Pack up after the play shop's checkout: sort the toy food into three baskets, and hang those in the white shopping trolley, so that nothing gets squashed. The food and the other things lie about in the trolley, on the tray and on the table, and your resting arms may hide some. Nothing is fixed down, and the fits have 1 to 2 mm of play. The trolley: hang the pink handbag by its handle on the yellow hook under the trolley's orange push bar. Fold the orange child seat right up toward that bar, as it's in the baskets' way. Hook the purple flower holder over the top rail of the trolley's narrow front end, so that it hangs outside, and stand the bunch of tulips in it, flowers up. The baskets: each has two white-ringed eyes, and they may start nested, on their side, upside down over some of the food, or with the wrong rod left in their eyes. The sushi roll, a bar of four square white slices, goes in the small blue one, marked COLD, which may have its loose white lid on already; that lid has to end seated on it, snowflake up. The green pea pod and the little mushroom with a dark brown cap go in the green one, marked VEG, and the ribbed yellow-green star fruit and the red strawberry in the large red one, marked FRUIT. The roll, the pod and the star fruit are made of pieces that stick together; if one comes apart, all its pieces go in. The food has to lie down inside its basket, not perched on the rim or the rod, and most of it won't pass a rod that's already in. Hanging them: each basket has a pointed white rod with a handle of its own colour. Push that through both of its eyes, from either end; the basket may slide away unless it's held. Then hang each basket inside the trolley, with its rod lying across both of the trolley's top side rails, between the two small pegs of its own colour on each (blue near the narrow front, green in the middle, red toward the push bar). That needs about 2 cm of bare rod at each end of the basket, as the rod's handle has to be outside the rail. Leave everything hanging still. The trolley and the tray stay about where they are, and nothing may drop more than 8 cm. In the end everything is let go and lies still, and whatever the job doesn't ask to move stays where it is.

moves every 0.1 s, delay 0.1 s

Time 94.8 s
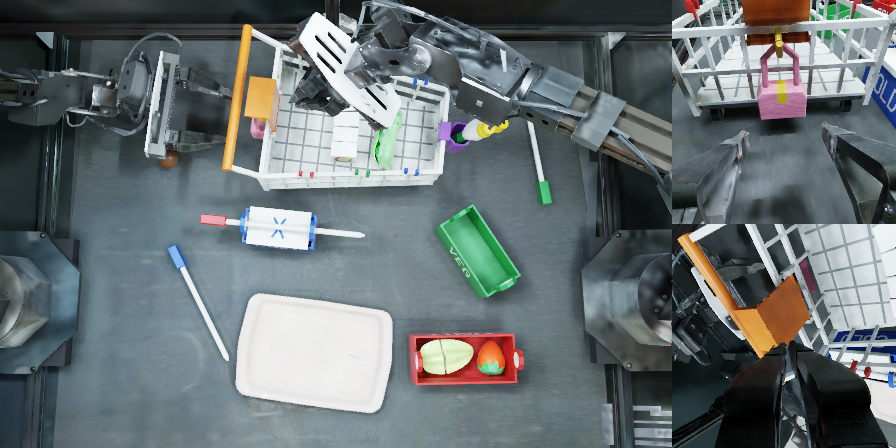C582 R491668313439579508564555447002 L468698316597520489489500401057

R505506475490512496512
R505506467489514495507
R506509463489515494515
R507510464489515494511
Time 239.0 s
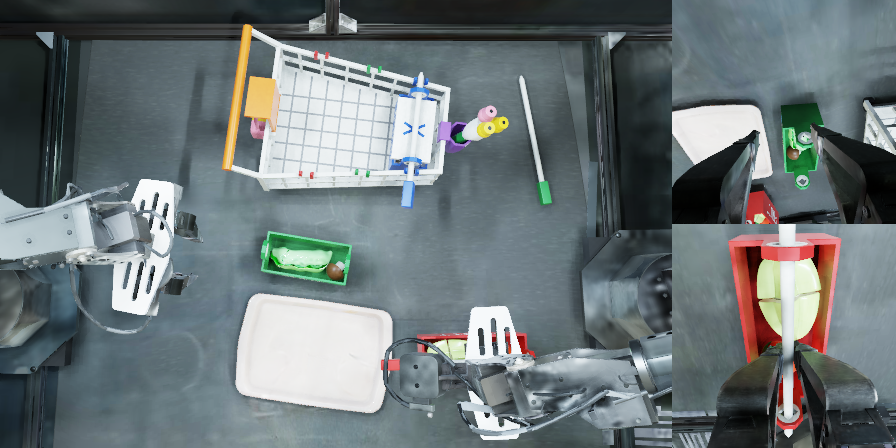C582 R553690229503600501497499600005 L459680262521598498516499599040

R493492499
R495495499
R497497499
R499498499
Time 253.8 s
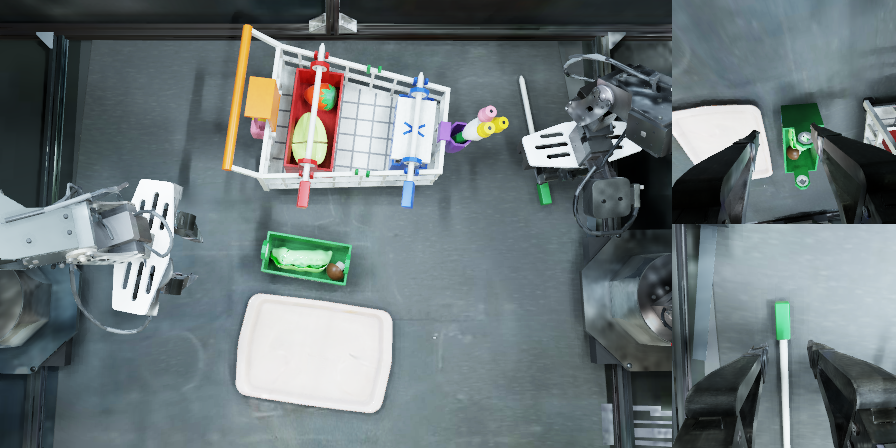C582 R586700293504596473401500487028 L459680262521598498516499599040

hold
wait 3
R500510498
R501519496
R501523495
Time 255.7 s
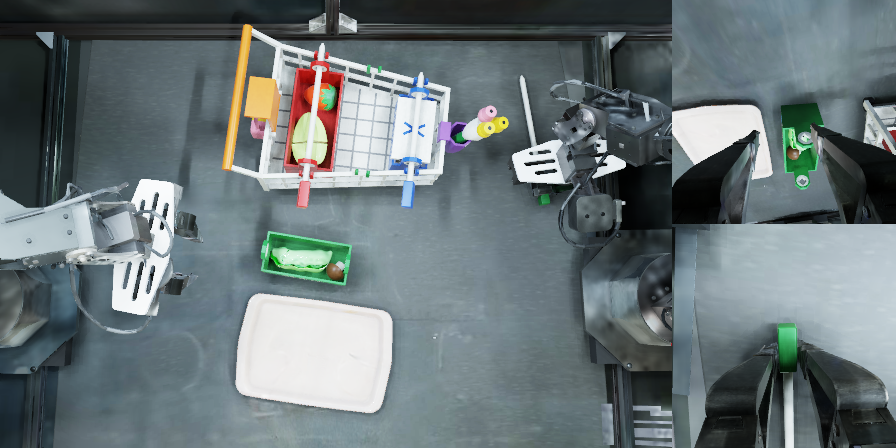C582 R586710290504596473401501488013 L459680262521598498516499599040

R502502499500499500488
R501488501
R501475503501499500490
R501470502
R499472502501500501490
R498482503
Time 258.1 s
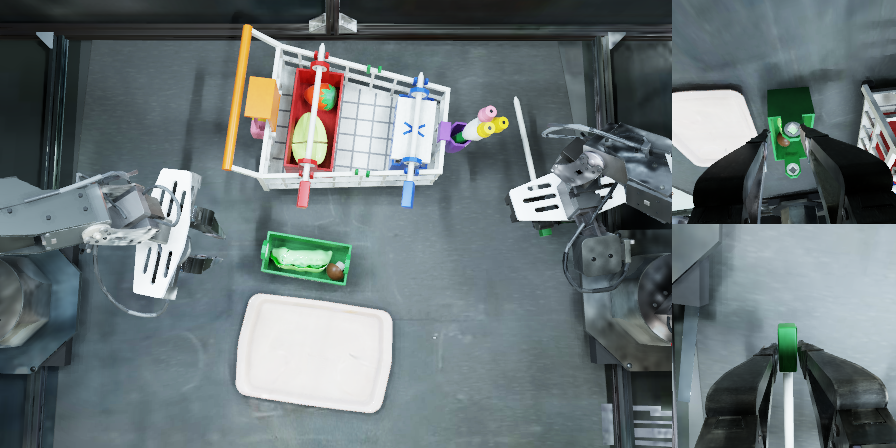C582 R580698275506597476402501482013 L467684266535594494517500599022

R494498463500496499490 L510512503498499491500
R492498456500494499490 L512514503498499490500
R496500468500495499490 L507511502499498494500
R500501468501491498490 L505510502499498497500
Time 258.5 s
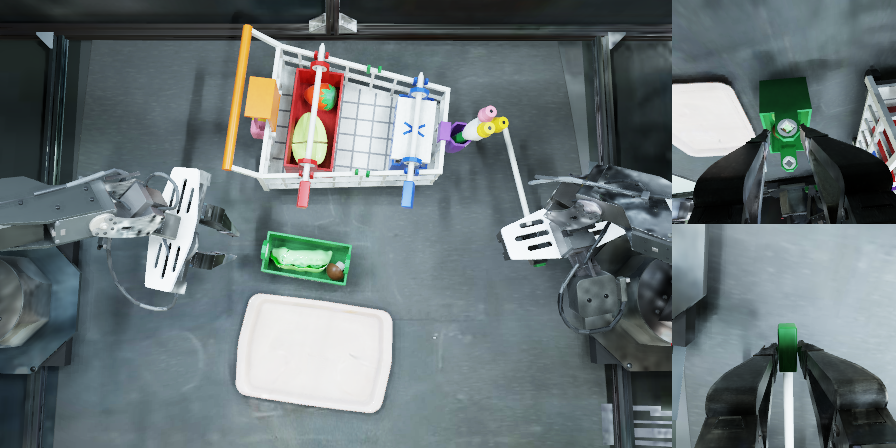C582 R576696264506597478403501478013 L471688267545589493518499598022

R502501464503488498490 L505510500
R502501463504486497490 L505510499
R500500463505483498490 L503507499
R499499463505482498490 L501503499
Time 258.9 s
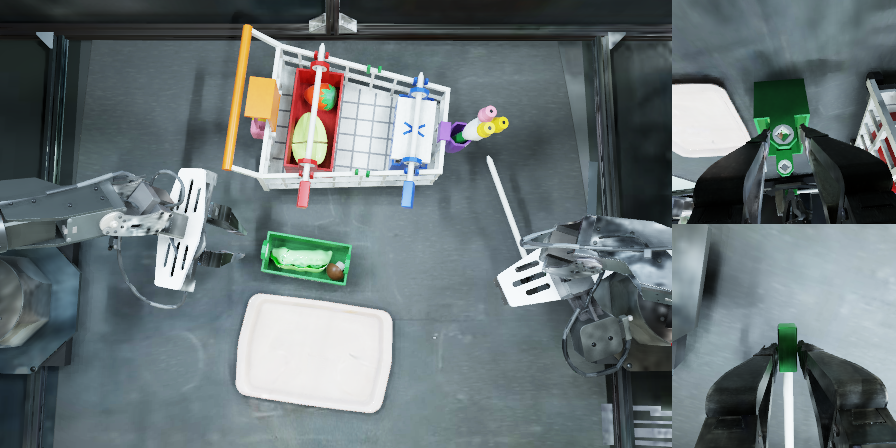C582 R575695253510598483406503466013 L473691268546588493516499599022

R499499471504486499490
R498501483504485497490
R496503492504484494490
R495504496505480492490
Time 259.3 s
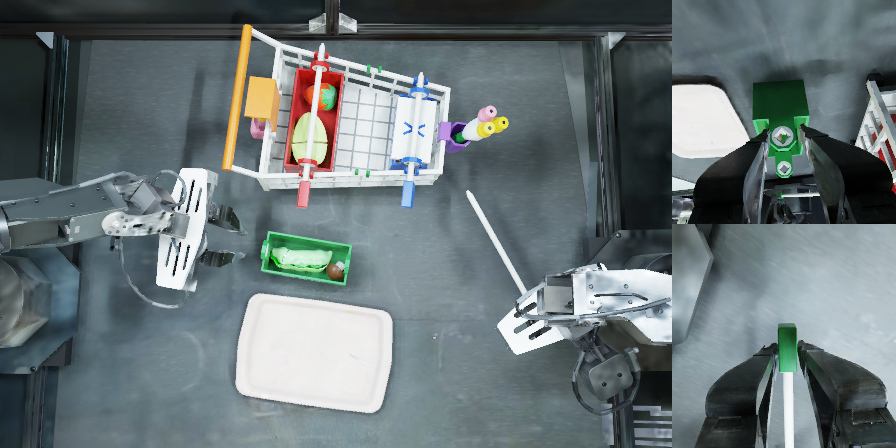C582 R574694245514599491414508449013 L473691268546588493516500599022

R494503499504478492490
R493502503504477492490
R494502505505477492490
R493502507505477492490
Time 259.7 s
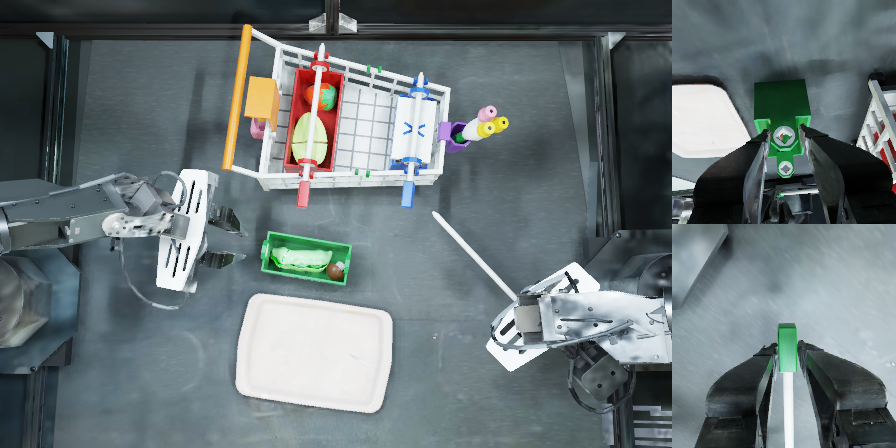C582 R572695245523597500428516433013 L473691268546588493517500599022

R492502508505476492490
R491502510504476492490
R490502510504476492490
R491503510505477492490
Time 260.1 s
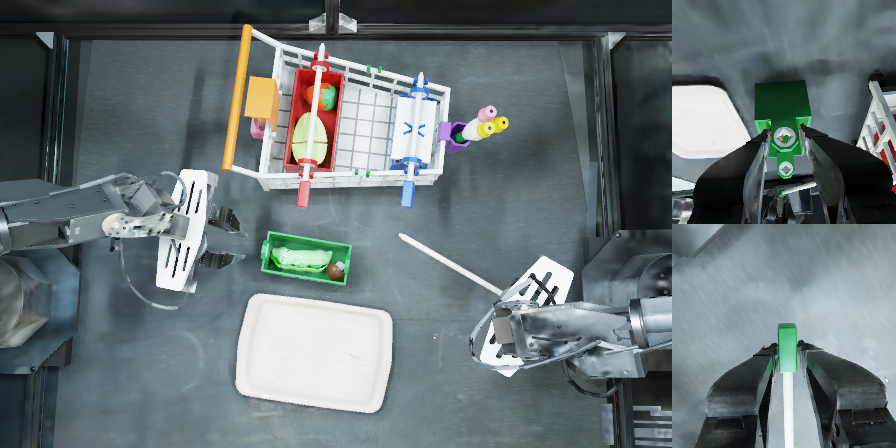C582 R569695249529595512451526417013 L473692268546588493517500599022

R491502510505477492490
R491501508504480494490
R492500506503484495490
R492500504502490497490
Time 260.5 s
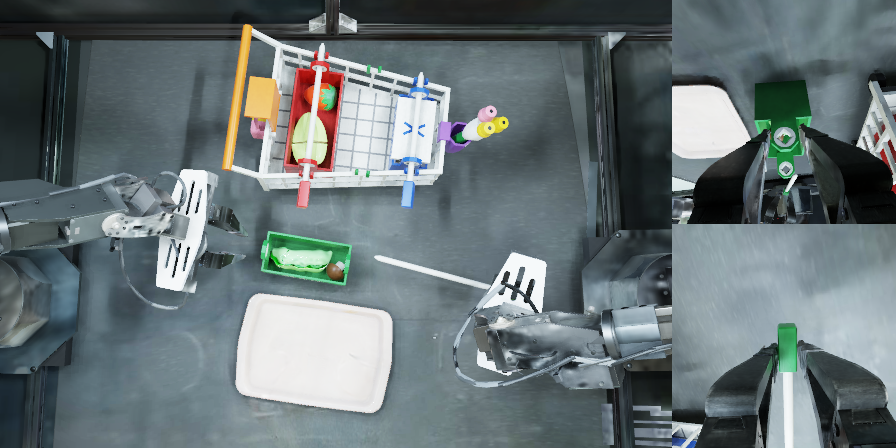C582 R565695253532591526477534409013 L473692268546588493517500599022

R493500502501494498490
R492500501500497499490
R492500502
R493500502
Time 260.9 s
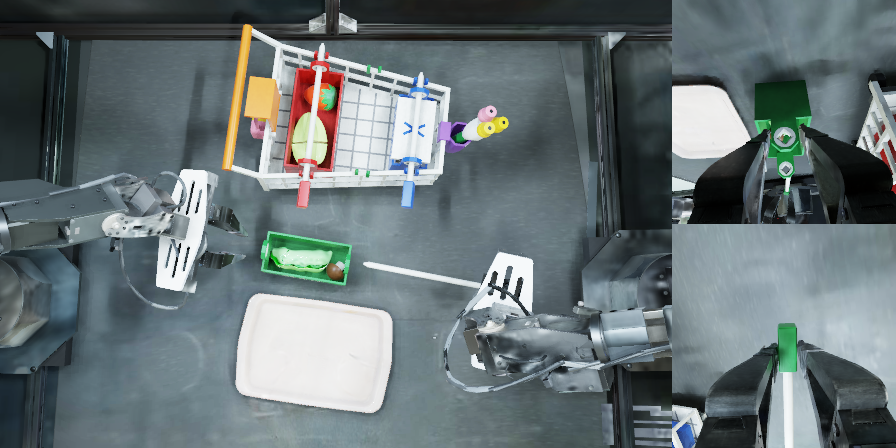C582 R562695253531591528482534408013 L473692268546588493517500599022

R496500502
R498501502
hold
hold
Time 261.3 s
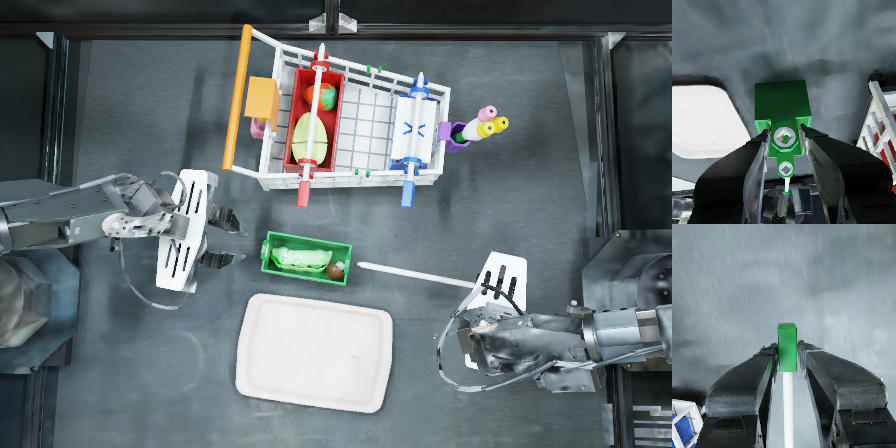C582 R560694254531591528483534408013 L473692268546588493517500599022

hold
hold
hold
hold
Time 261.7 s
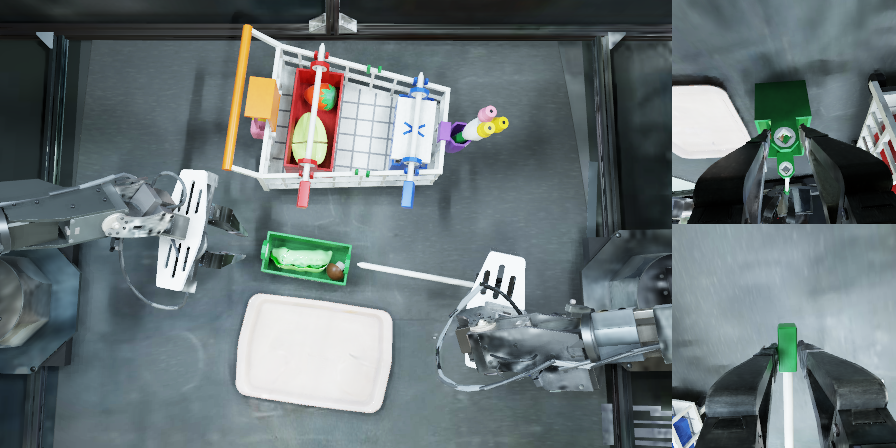C582 R560695254531591528484535408013 L473692268546588493517500599022

hold
hold
R498500500 L507505499501500499500
R496500501501500500490 L513509499501501498500
R496500501 L513510498
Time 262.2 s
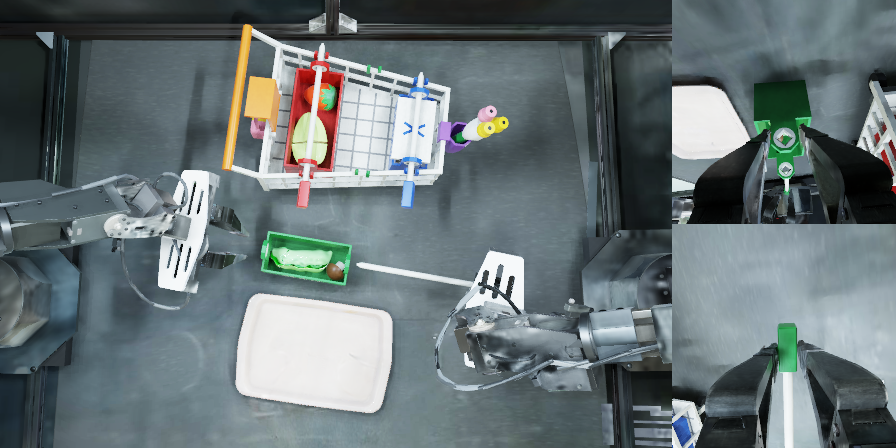C582 R560695254532590529484535408013 L474693267547588493517499599022

R496499501 L510510500
R496500501 L508509501
R496500501 L507508501
R497500501 L506507500500499500500
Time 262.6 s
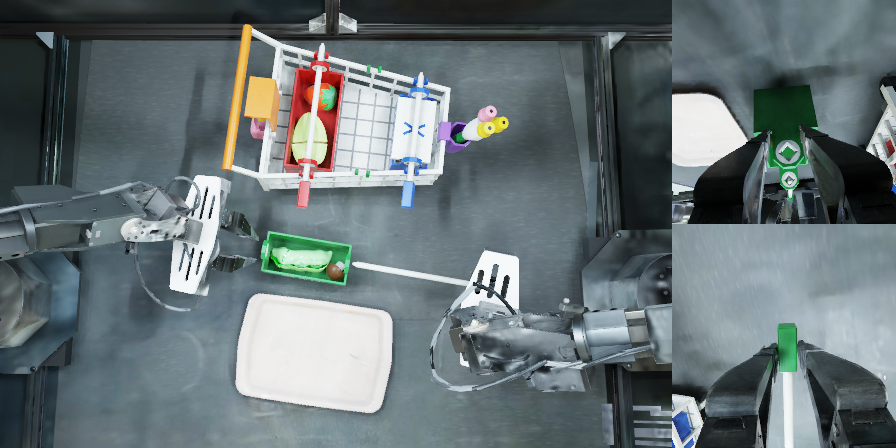C582 R559695254532590529484535408013 L476697267547588493518499598022

R497500500 L505507500
R496499500 L504507500
R496499501 L504506501499499500500
R497500501 L503505501
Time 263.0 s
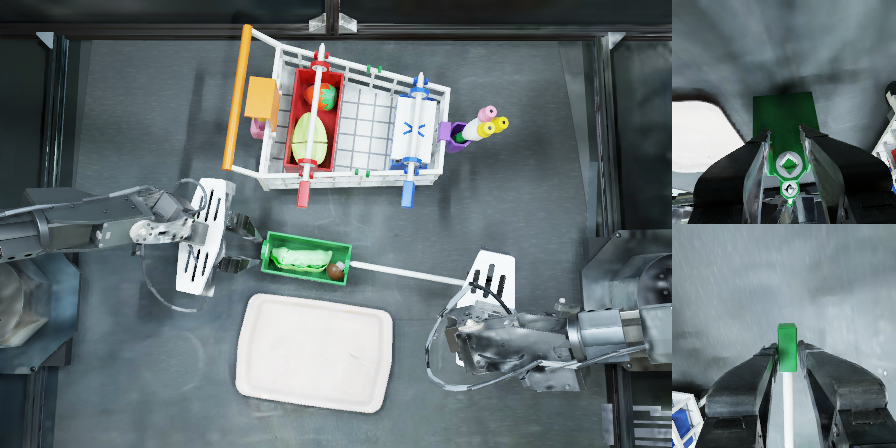C582 R557695254532590529484535408013 L477700267547588493518499598022

L503503501
L503501502
L502499502
L502498502
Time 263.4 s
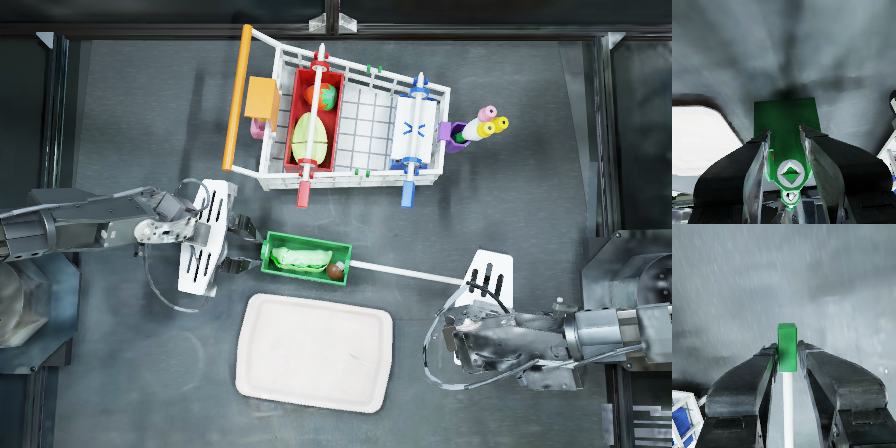C582 R557695255532590529484535408013 L477701266546588492517500598022

L502498501
L502498501
L502498501
L502498501
L502498501
L502499501
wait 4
R495499501
R491499501
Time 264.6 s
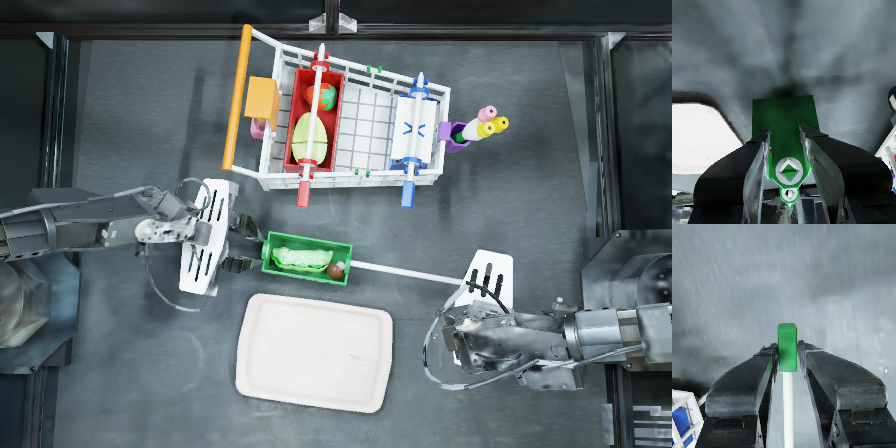C582 R557695255531590529484535408013 L478701267547588492517500598022

R487500503
R483500504
R478500504
R476500505
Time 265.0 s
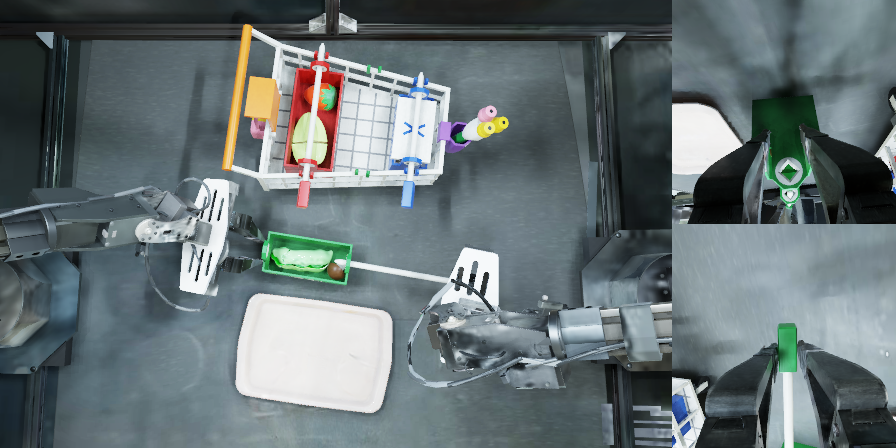C582 R551695255531590529484535408013 L478701267547588492517500598022

R475500505
R475500505
R475499505
R475499505
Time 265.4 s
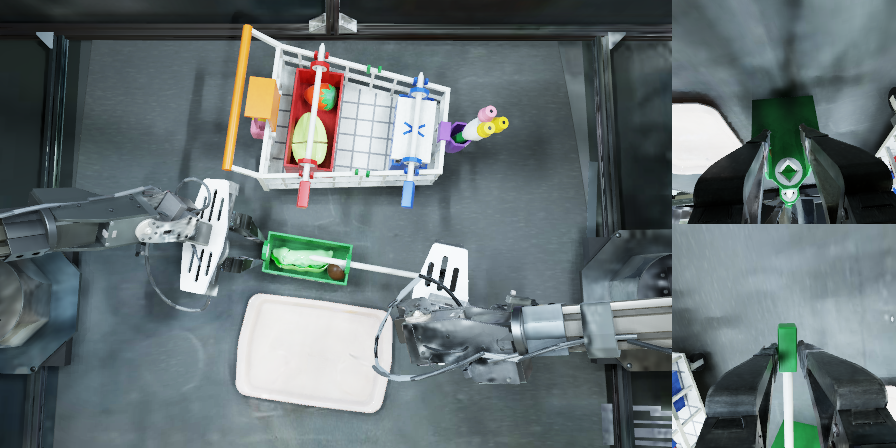C582 R542695257531590529484535408013 L478701267547588492517500599022

R476500505
R479499504
R484499504
R487499503
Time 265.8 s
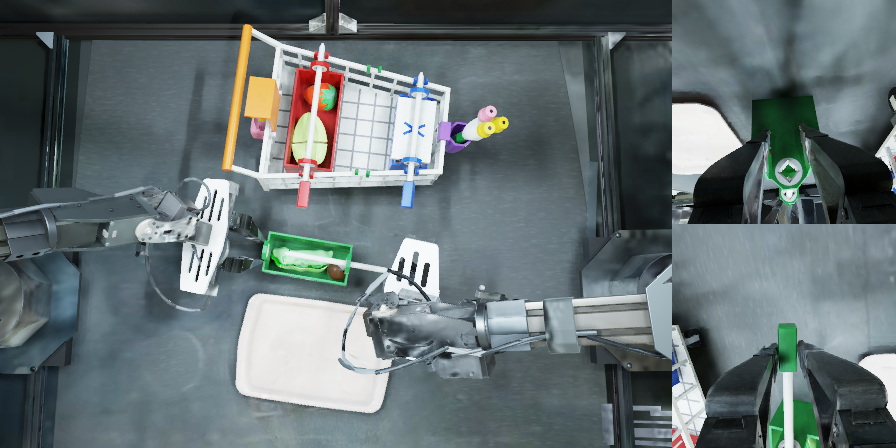C582 R534695258531590529484535408013 L478701267547588492517500599022

R489499502
R493499502
R494499502
R493499502
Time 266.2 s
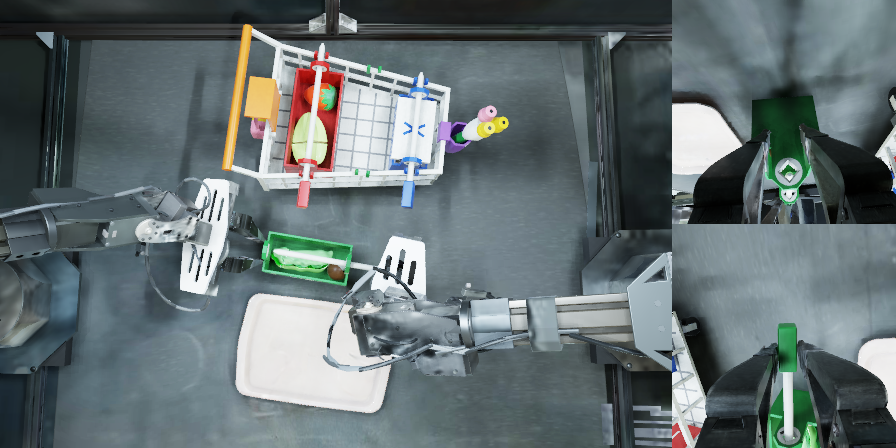C582 R531695259532590529484535408013 L478701267547588492517500599022

R494499502
R493499502
R493499502
R494499501
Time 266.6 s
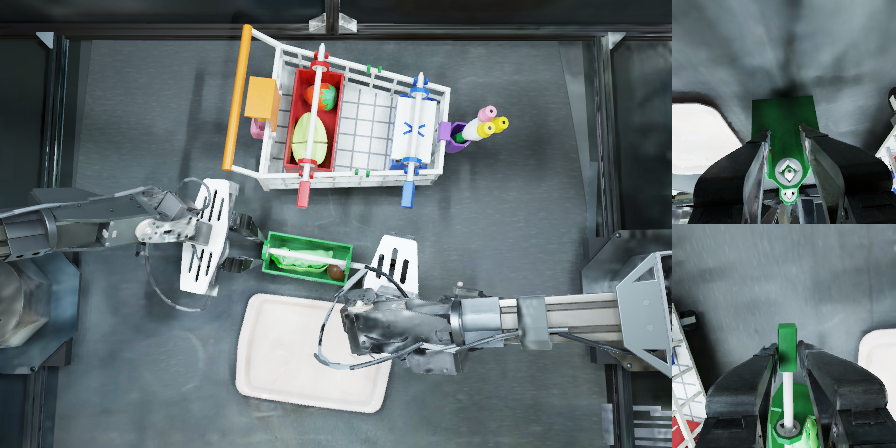C582 R529695259532590529484535408013 L478701267547588492517500599022

R497498501
R499498501
hold
hold
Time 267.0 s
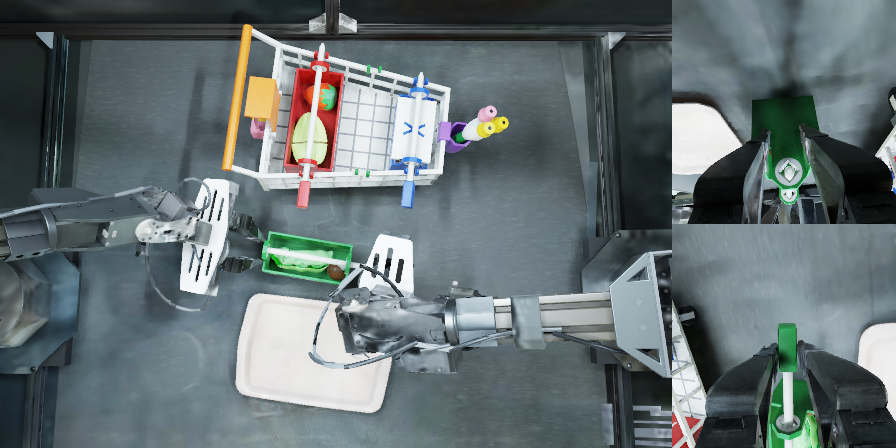C582 R527695259532590529484535408013 L478701267547588492517500599022

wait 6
R496499501
R492500502
R488501502
R485501503
R487501502
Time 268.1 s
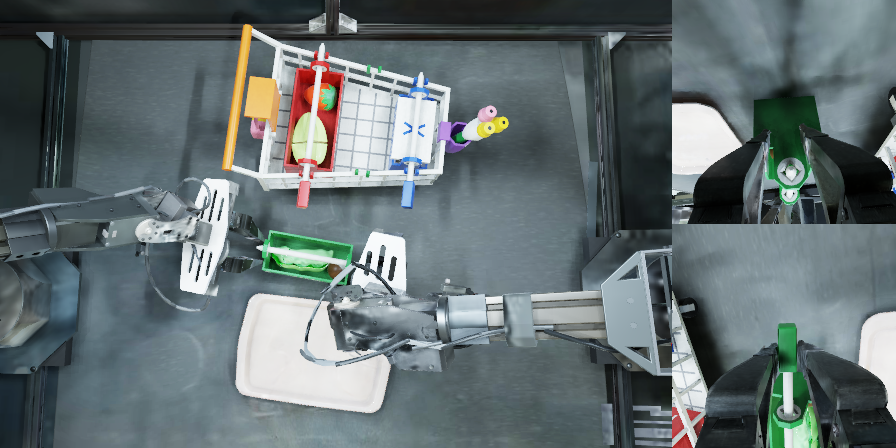C582 R524694260531590529484535408013 L478701267547588492517500599022

R489501502
R492501501
R494501501
R496502500
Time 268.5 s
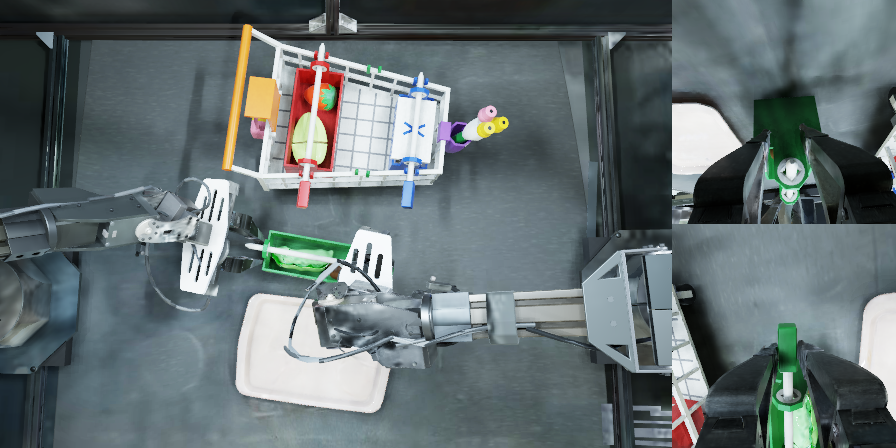C582 R521694261531590529484535408013 L478701267547588492517500599022

R498501500
R499501500501499500516 L500500500500500500520
R499501500501499500516 L500500500500499500520
R500501499500499500512 L500500500500500500511
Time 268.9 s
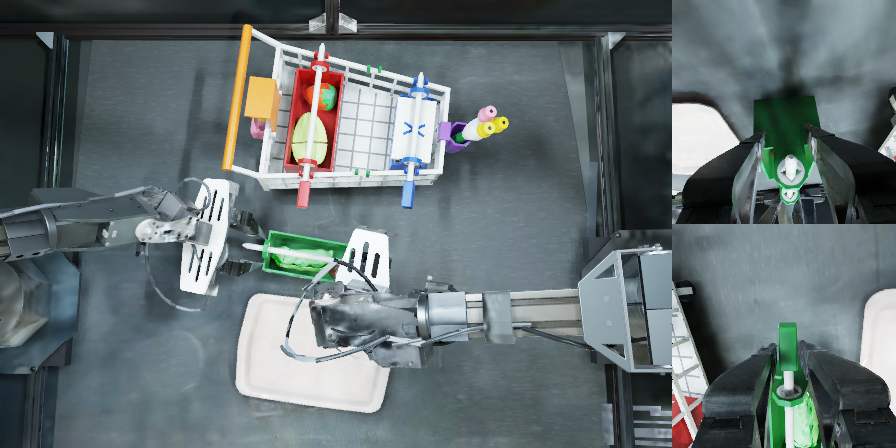C582 R520694261531590529484536408020 L478701267547588492517500599036

R500501499
L491489500500500500507
L482478501500500501507
R497488494500500501500 L473469501501500502507
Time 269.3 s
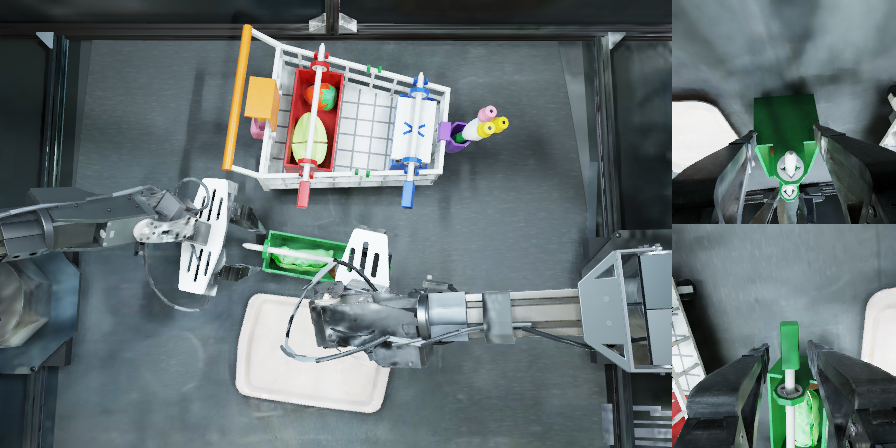C582 R520694261531590530484536408027 L478700267547588492517499599045

R493475489499500502500 L468468499501500504500
R481464489498498507500 L461467491502502510510
R471457492497497511500 L454466485504503515508
R463466497497497513500 L457472484504504516507
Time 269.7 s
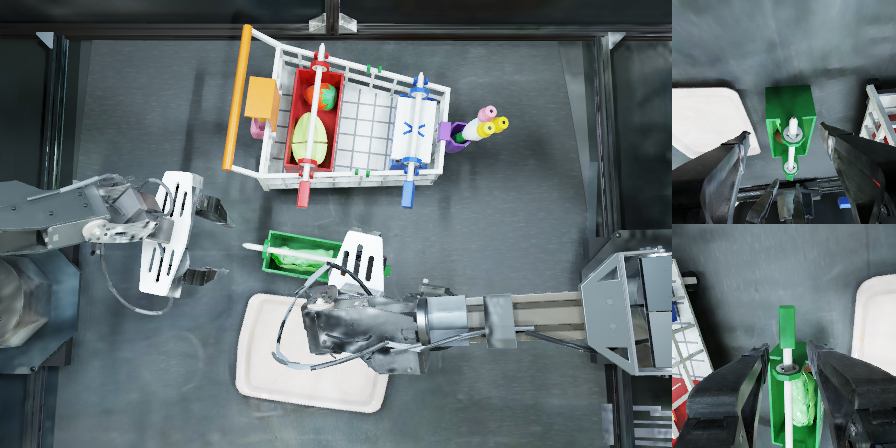C582 R516688259528592529484534407027 L466687265540591493516500599057

R460477501497497513500 L464476486504504513500
R462487503497497511500 L470482490503503512500
R472494504498498507500 L480488493502502508500
R478500506498499506500 L486492494502501506500
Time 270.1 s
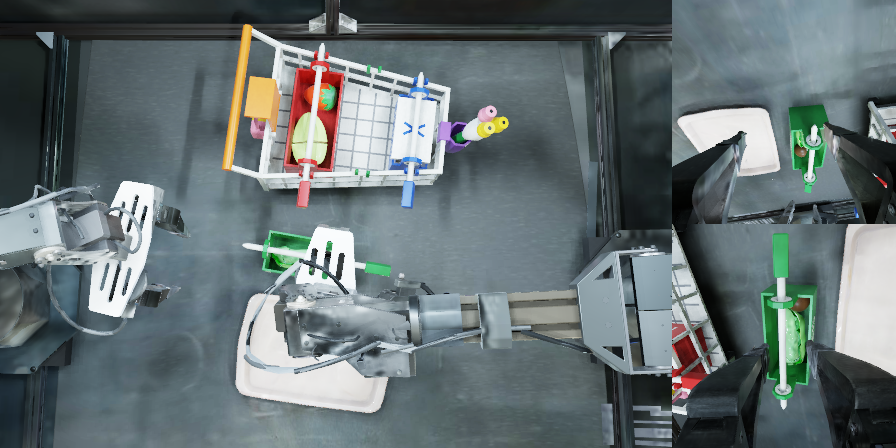C582 R503681259514595527484529406027 L454679261525597495519500598061

R480504506498499506500 L488493495501501505500
R482506507498499506500 L489494495501501504500
R485505507499499505500 L491495496501501503500
R491503505499500504500 L495497498
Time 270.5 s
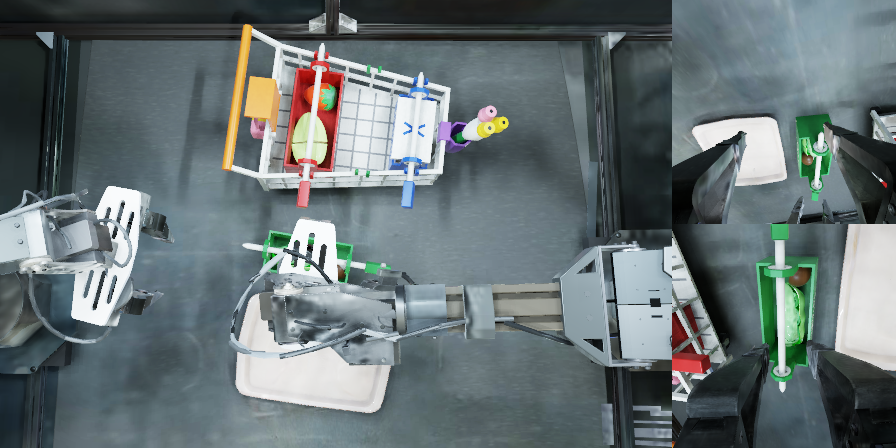C582 R497682260508596525484526405027 L450677259519598496520500598061

R495504503 L499498499
R497505503
R500507503
R501510503
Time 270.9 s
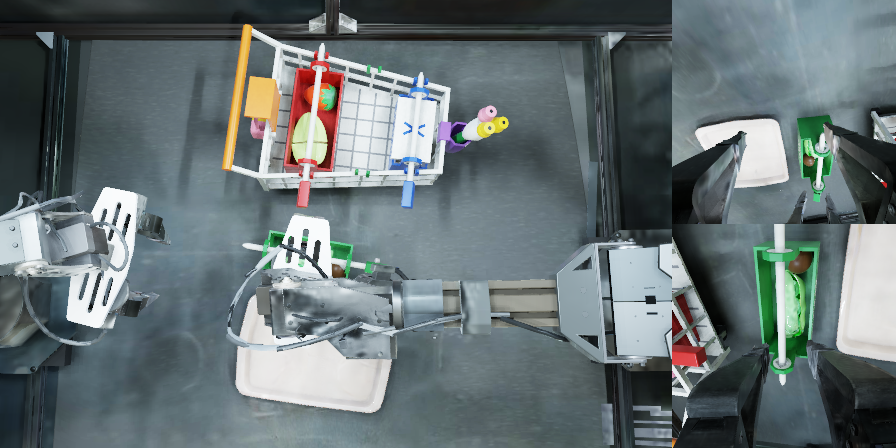C582 R494684261504597524483525405027 L449676259518598497521499598061

R501510504
R502510504
R502507503
R503504502
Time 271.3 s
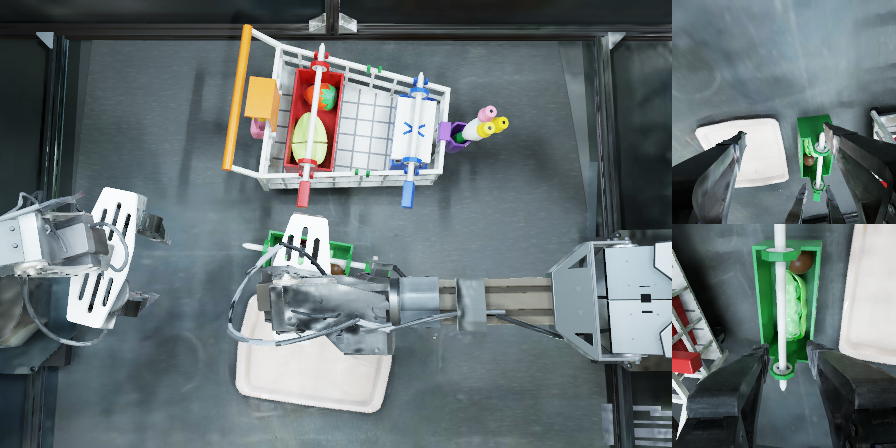C582 R494686262504597524483524404027 L449676259518598497521499598061

R503503502
R503503502
R502502502
R502502502
R502501501
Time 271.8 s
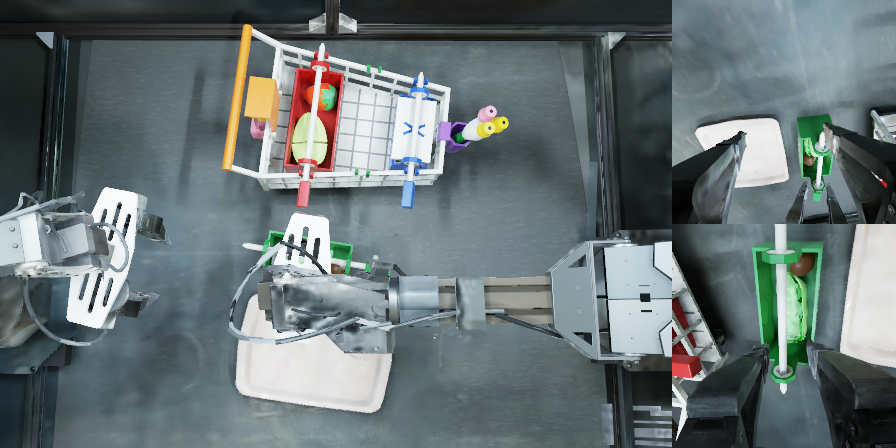C582 R494687263504597524483524404027 L449676259518598497521499598061

hold
hold
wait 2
R500493500498499505500
R501488500497499509500
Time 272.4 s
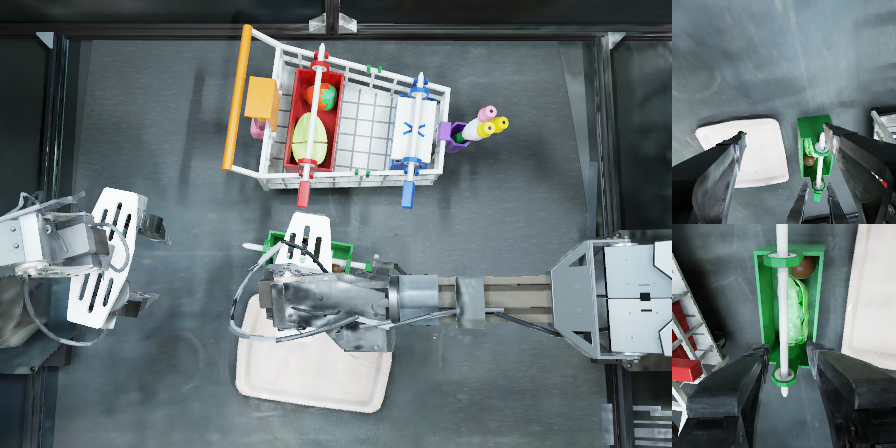C582 R495688263505597524483524404027 L449676259518598497521499598061

R502482502494499514500
R504482502492498516500
R505485504490498517500
R505487503490498517500
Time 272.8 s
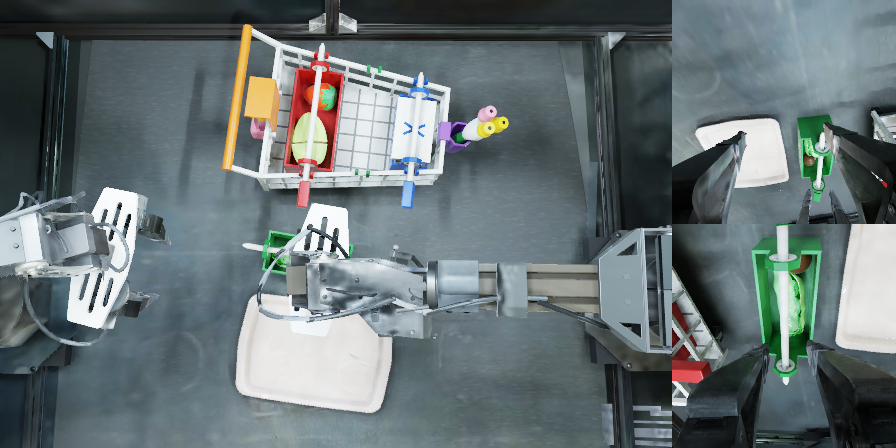C582 R496684263490598516482514403027 L449676259518598497521499598061

R503492502492499514500
R501497501493499512500
R499504499496499507500
R497505499498499503500
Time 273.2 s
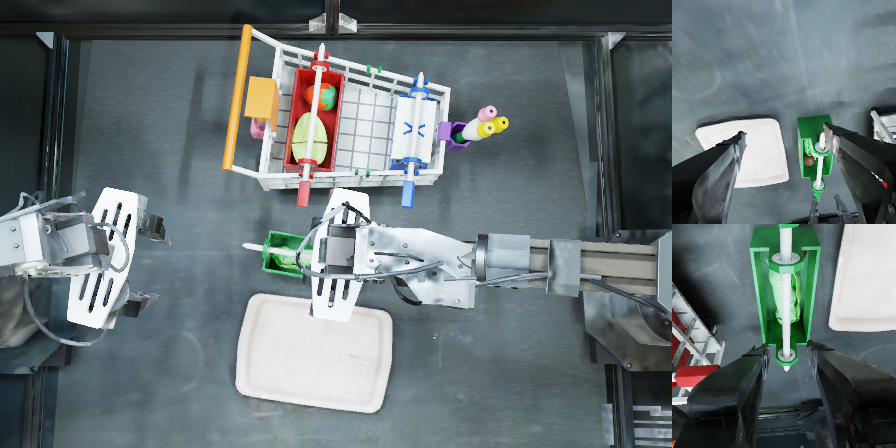C582 R498683264475597507481502402027 L449676259518598497521499598061

R498506499
R498507499
R498510500
R498512500
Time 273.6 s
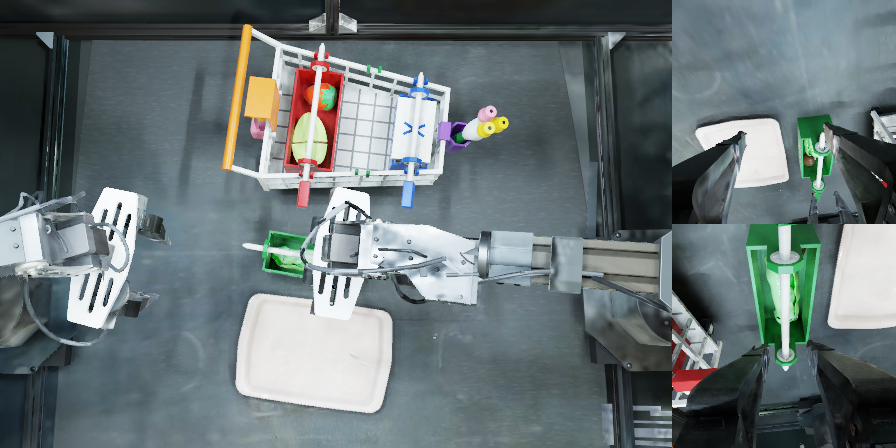C582 R497684264473596505482500402027 L449676259518598497521499598061

R499511500
R500508500
R500505500
R499505500
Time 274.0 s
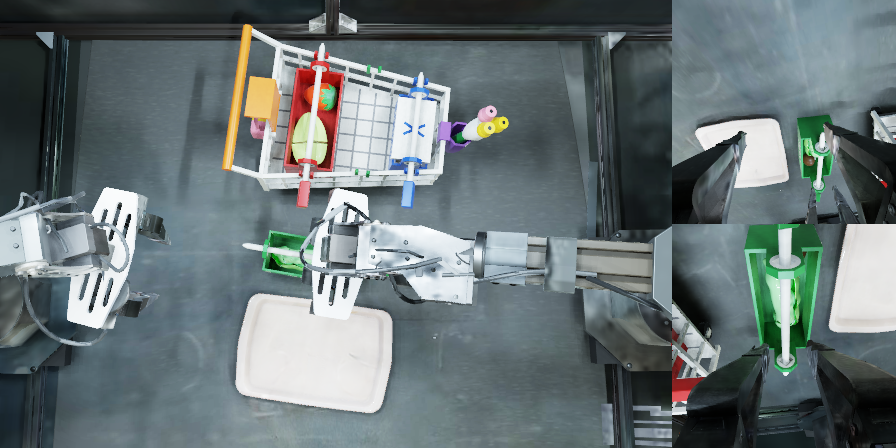C582 R497686264473596505482500402027 L449676259518598497521499598061

R499505500
R499504500
R499502500
hold
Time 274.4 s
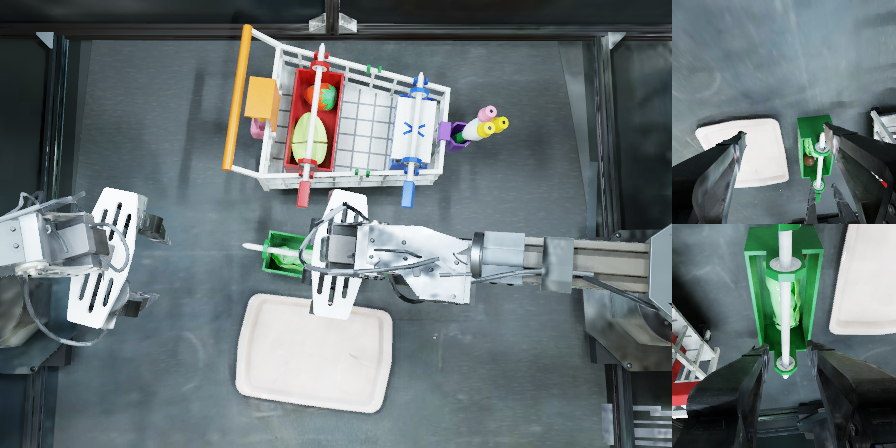C582 R497687264474596505482500402027 L449676259518598497521499598061

hold
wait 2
R497510500
R494520501500500499500
R493523501
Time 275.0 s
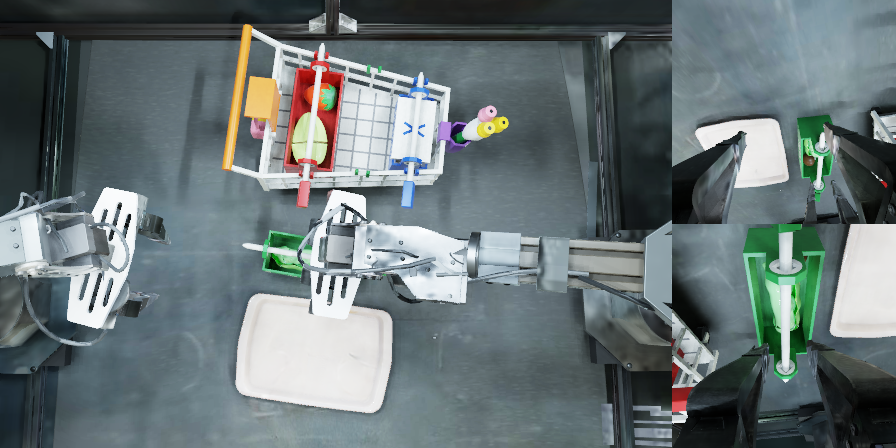C582 R496688264474596505482500402027 L449676259518598497521499598061

R494519501
R494510501
R495507501
R496502501
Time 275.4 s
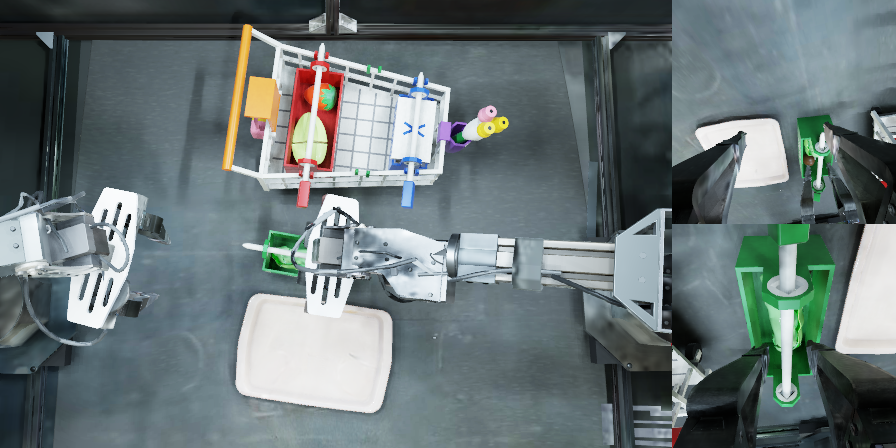C582 R495697265476597505482500402027 L449676259518598497521499598061

R496501501
R497499501500500501473
R497498500500500501473
R497497501500500501486
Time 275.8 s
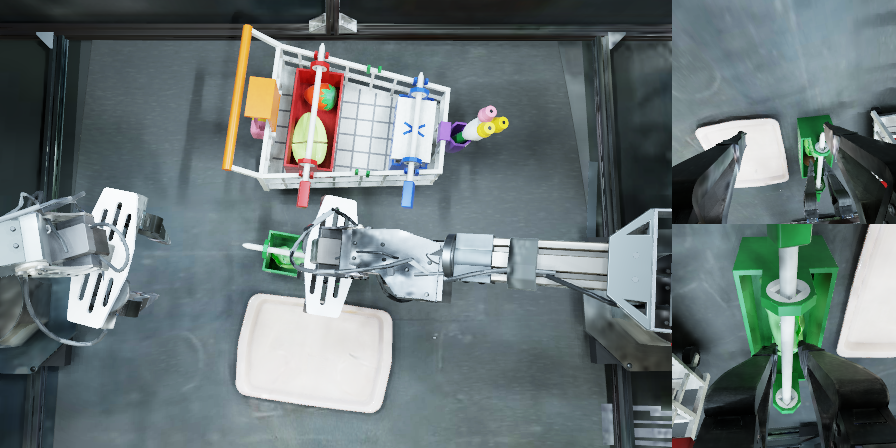C582 R495698265476597505482500402009 L449676259518598497521499598061

R497497501
R497497501
R497497501
R498497501
R499498501
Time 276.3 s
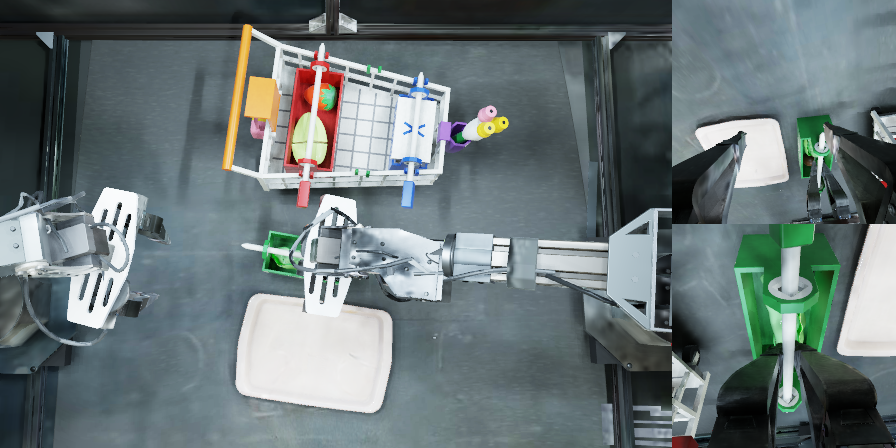C582 R494698265475597505483500402005 L449676259518598497521499598061

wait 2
R498484500
R497470501501500502496
R500469500
R501471500500500501496
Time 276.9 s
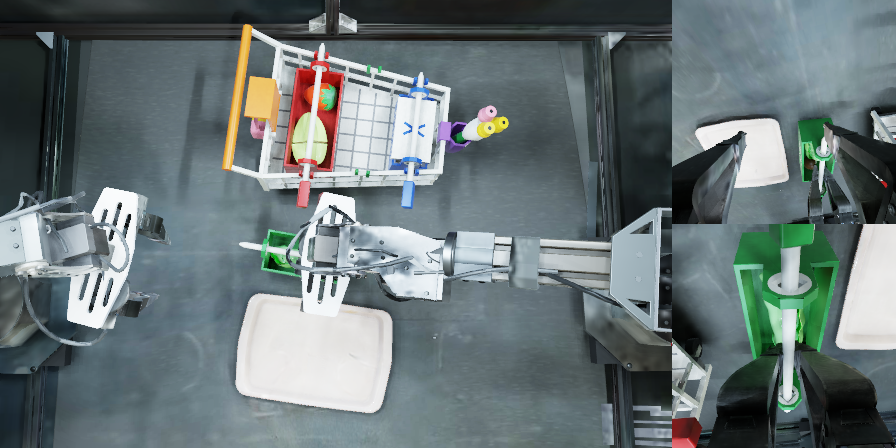C582 R494694265476597505482500402005 L449676259518598497521499598061

R501480499
R501487499
R500491500
R499491500
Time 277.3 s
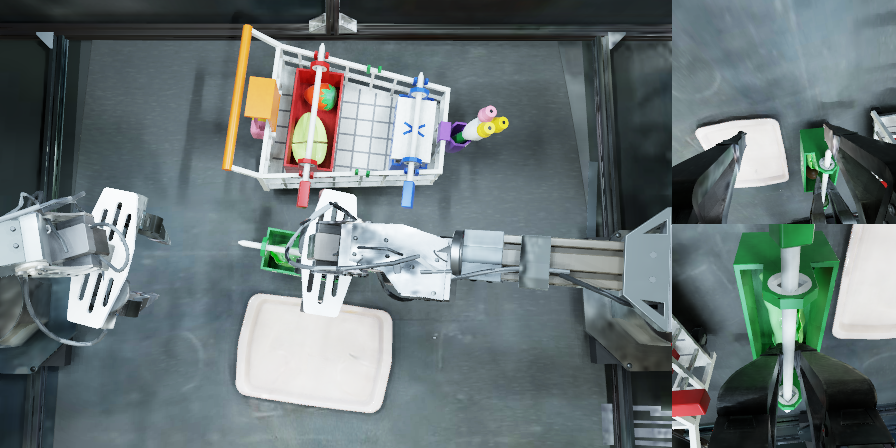C582 R494690265476597505482500402005 L449676259518598497521499598061

R499491500
R499491500
R499493500
R500496500
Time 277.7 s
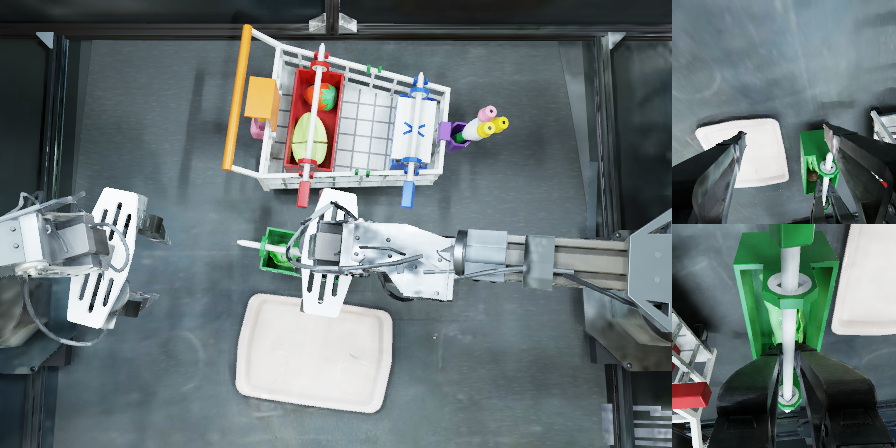C582 R494689265475597505482500402005 L449676259518598497521499598061

hold
hold
hold
hold
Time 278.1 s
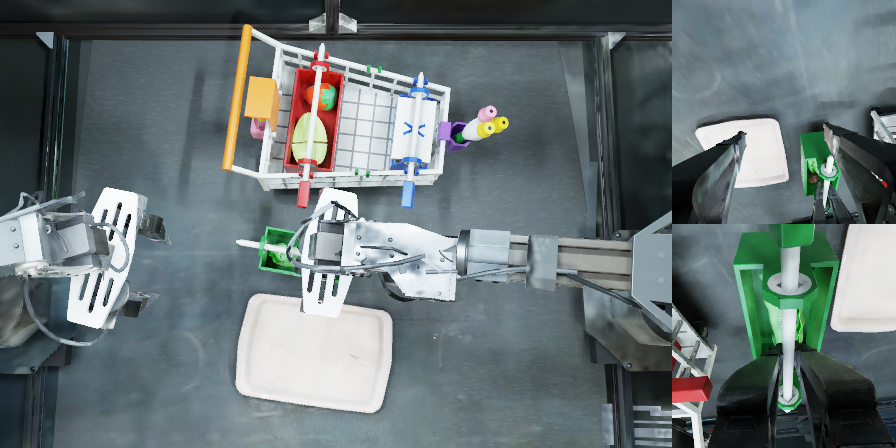C582 R494688265475597505482500402005 L449676259518598497521499598061

R509492494501504499496
R517483488501508498496
R526467481500514498496
R531458474500517498496
R530451478500519499496
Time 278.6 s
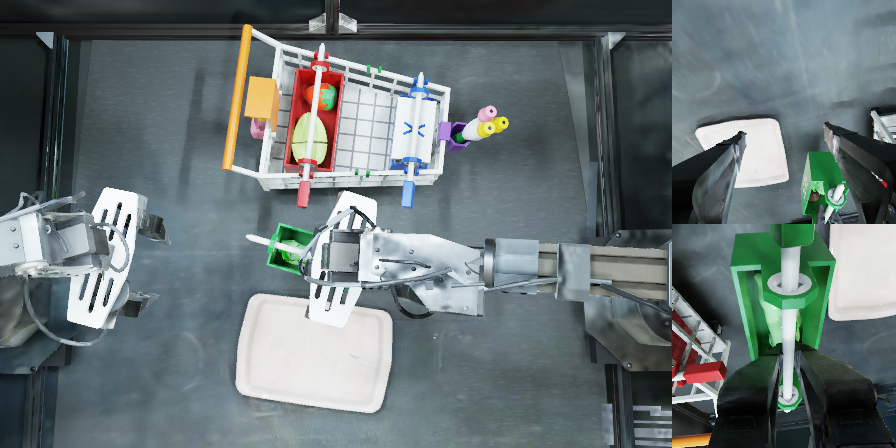C582 R499678262475597508469500405005 L449676259518598497521499598061

R528452484500520500496
R523463499500519500496
R517474510501519500496
R514485521501520499496
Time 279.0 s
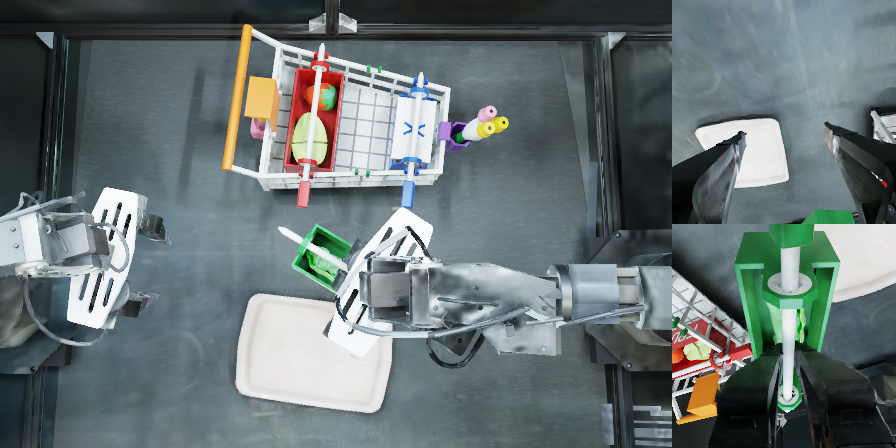C582 R508662259478596514446500416005 L449676259518598497521499598061

R513489528500522499496
R511495537500524499496
R510500540500524498496
R506504527500515498496
